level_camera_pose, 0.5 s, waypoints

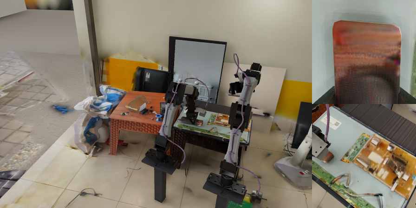R 488 688 1383, -16 67 73, 98 0 21, 89. L 270 998 1527, 23 97 -9, -37 1 -93, 43. Camera 1039, 0 49 87, 100 0 0
R622672596484567573598500521089 L568749632523597491463501407043

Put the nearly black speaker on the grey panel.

R622672596484567573598500521090 L568750633523597492463501407002
